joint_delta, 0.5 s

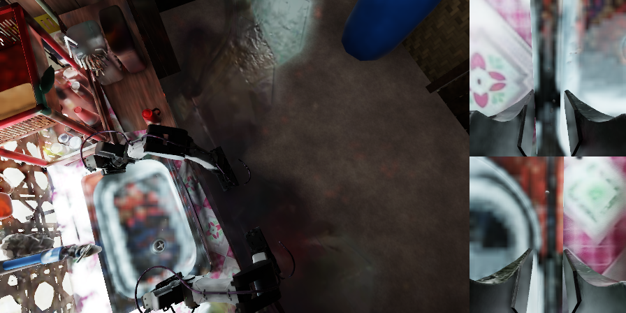R joints -30 115 67 8 -20 -20, 460 -415 36, 80 -6 -60, -3 -100 6, 35. L joints -11 94 54 -13 -7 -6, 376 157 50, 60 1 -80, -3 -100 -3, 32. Camera 35 6 1054, -11 -22 -97, -90 43 0

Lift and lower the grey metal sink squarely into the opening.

R499527489539496494465 L495521482554488496468
